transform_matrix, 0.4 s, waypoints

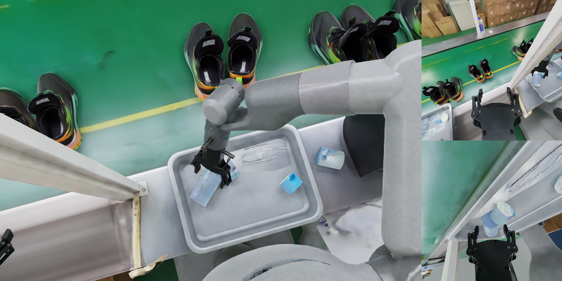R 284 20 54, -42 23 -88, -74 -65 18, 70. L 262 422 340, 76 -30 -58, -38 -92 -3, 70. Camera 180 50 942, 21 -6 -98, -29 -96 0
right matrix: 0.533 -0.735 -0.418 0.284 -0.722 -0.653 0.227 0.020 -0.440 0.181 -0.879 0.054; gripper: 0.070
left matrix: 0.528 -0.381 0.759 0.262 -0.240 -0.924 -0.297 0.422 0.814 -0.025 -0.580 0.340; gripper: 0.070

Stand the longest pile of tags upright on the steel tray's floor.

right matrix: 0.526 -0.739 -0.421 0.280 -0.724 -0.649 0.234 0.017 -0.446 0.182 -0.876 0.033
